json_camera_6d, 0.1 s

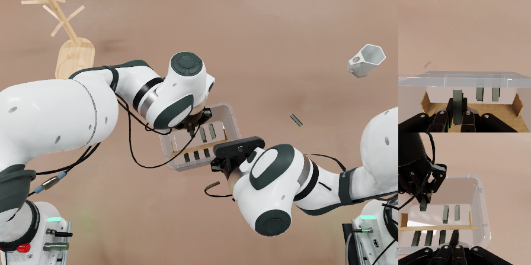R 82 54 931, -15 -35 93, 97 -21 8, 0. L -27 -16 1016, 1 37 93, 97 -23 8, 16. Camera 1037, -1 -36 -93
{"right": {"position": [0.082, 0.054, 0.931], "rotation": [-0.169, -0.914, -0.368, 0.974, -0.212, 0.079], "gripper": 0.000}, "left": {"position": [-0.027, -0.016, 1.016], "rotation": [-0.242, -0.902, 0.358, 0.970, -0.228, 0.082], "gripper": 0.016}}

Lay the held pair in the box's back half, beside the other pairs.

{"right": {"position": [0.078, 0.060, 0.945], "rotation": [-0.176, -0.918, -0.354, 0.974, -0.215, 0.072], "gripper": 0.000}, "left": {"position": [-0.024, -0.009, 1.054], "rotation": [-0.235, -0.906, 0.352, 0.972, -0.226, 0.068], "gripper": 0.000}}
